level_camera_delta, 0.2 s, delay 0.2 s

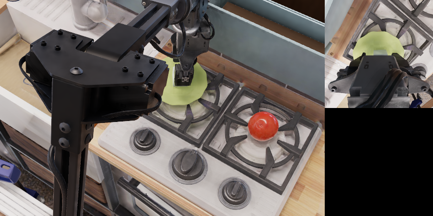R 31 543 422, -1 100 -5, 4 -5 -100, 45. Camera 600, 0 84 54, 100 0 0

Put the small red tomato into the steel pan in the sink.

R533473476503467500511
